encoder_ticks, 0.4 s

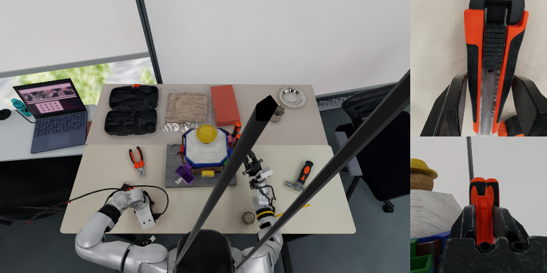R joints -27 -32 21 30 57 -45 31, 385 -154 194, 74 42 53, 52 -85 -5, 15. L joints -52 88 -65 -9 20 -38 -60, 206 228 31, 0 -1 -100, -42 91 -1, 35. Camera -2 0 981, 49 -1 -87, -1 -100 0
1735,1683,2287,2392,2695,1533,2404,15,1454,3055,1312,1943,2280,1611,1367,35

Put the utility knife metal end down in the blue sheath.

1735,1683,2287,2392,2695,1533,2404,0,1447,3052,1316,1949,2271,1599,1359,0
